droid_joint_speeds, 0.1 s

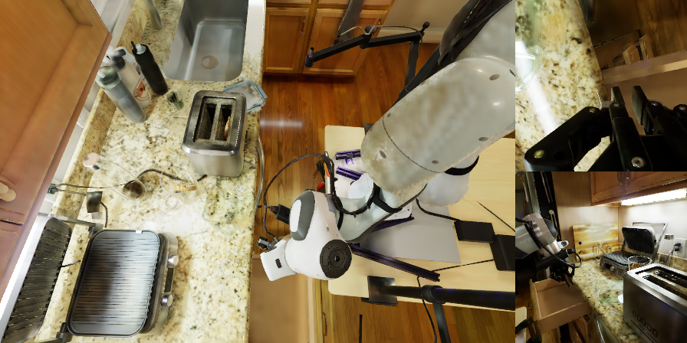R joints 16 -1 17 -157 -59 160 15, 353 214 69, 33 -14 -93, -90 27 -36, 16. Camera 380 305 859, 3 -40 -91, -100 -8 0

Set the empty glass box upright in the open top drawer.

[-0.11, -0.09, -0.19, 0.01, 0.43, -0.01, -0.53, 0.82]
